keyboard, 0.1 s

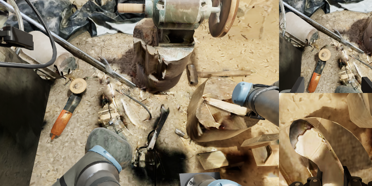R 505 732 268, 0 100 0, -14 0 -99, 32. L -306 321 285, -3 88 48, 100 3 1, 88. Camera 942, 1 90 44, 100 -1 0

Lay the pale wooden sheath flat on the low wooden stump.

R> d3 x32
